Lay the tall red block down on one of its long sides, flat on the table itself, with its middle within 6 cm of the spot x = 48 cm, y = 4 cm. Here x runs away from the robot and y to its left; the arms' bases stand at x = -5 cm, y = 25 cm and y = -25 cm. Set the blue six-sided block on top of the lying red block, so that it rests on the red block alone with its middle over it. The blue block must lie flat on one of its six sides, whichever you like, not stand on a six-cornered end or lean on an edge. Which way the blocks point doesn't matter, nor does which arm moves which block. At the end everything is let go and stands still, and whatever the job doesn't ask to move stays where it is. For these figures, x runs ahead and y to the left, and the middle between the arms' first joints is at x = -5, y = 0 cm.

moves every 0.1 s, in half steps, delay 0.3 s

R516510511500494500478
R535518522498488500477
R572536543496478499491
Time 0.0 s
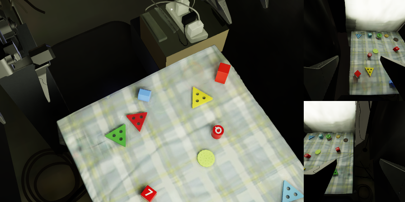C565 R438661320538565434412501452086 L552665374533561428408501460086

R599550560495470497509
R611558568496466499500
R609556568493466497500
R609556568493468497500
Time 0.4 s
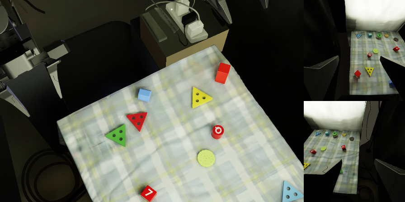C565 R448666326545563437419501442065 L552665374533561428408501460086

R609558568495470497500
R609556568497472496500
R612556570497474494500
R612556570495476495500
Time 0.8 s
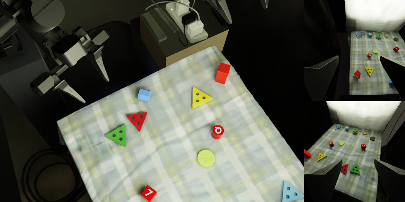C565 R473680341561560449436499423064 L552665374533561428408501460086

R611554568495478495500
R611554568497480494500
R612556570499482494500
R612554570497484494500
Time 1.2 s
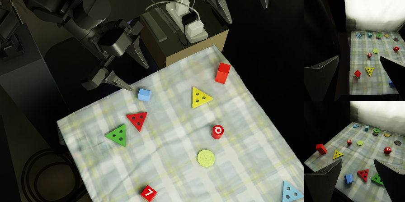C565 R492690353570557458449499414064 L552665374533561428408501460086

R612554570497486494500
R609552566498488492500
R606552565498490492500
R576534546499494494500
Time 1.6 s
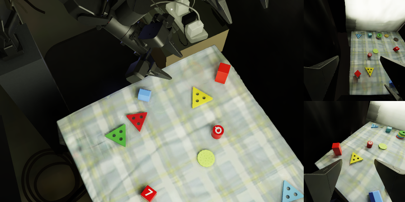C565 R514702367577555466461499408064 L552665374533561428408501460086

R549524529
R520508510
R507502505
hold
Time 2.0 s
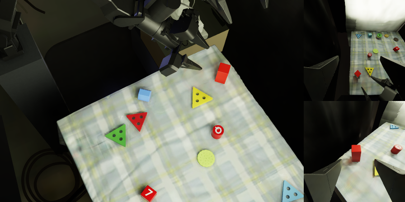C565 R532712378581551471467499406064 L552665374533561428408501460086

hold
hold
R509508494500498500500
R520516490
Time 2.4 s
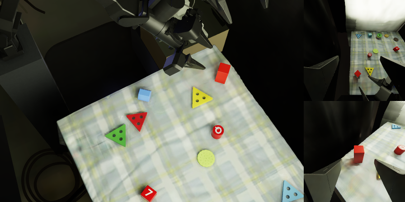C565 R534713379581551471466499406064 L552665374533561428408501460086

R537530482500496498500
R549538482500494498500
R546536483
R538524488
R525514491
